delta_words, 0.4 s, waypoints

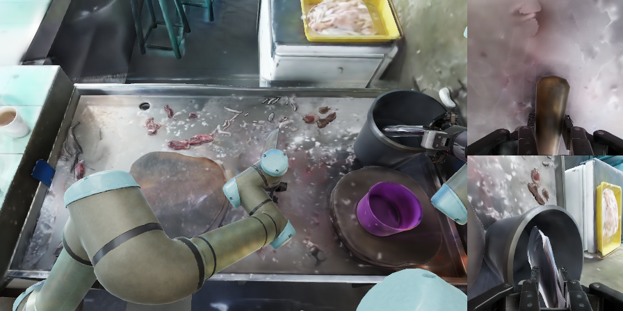R 553 690 440, 9 73 67, 9 -68 73, 26. L 120 1002 389, 2 99 13, -98 0 19, 32. Camera 1015, 0 88 47, 100 0 0

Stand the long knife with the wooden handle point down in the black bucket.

R right 3 down 42 away 10 tipnear 1 ccw 1 close 26 L up 14 near 1 close 32
